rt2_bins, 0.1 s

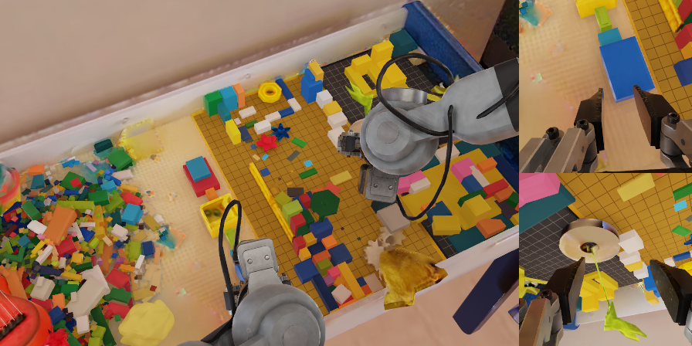R 550 -227 103, 53 -25 -81, 49 87 5, 57. L 406 53 88, 51 -12 -85, -23 -97 0, 25. Camera 65 198 952, 50 -23 -83, -42 -91 0

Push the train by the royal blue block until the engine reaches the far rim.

0 128 128 128 128 128 128 108 125 125 121 129 132 143 195
